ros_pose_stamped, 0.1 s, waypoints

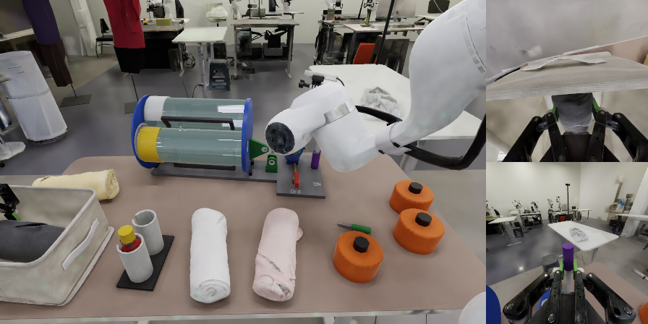R 668 -277 241, 85 -50 -16, -51 -86 0, 22. L 335 526 78, 0 -15 -99, 100 -9 1, 68. Camera -94 -39 568, 82 1 -57, 0 -100 -2
right_pose: {position: {x: 0.6676, y: -0.2773, z: 0.2415}, orientation: {x: 0.735, y: -0.202, z: 0.625, w: 0.169}}
right_gripper: {position: 0.0220}
left_pose: {position: {x: 0.3352, y: 0.5256, z: 0.0778}, orientation: {x: 0.735, y: 0.674, z: -0.050, w: 0.054}}
left_gripper: {position: 0.0677}

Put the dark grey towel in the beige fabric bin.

right_pose: {position: {x: 0.6683, y: -0.2772, z: 0.2417}, orientation: {x: 0.733, y: -0.205, z: 0.627, w: 0.167}}
right_gripper: {position: 0.0550}
left_pose: {position: {x: 0.3357, y: 0.5249, z: 0.0758}, orientation: {x: 0.737, y: 0.671, z: -0.053, w: 0.059}}
left_gripper: {position: 0.0281}
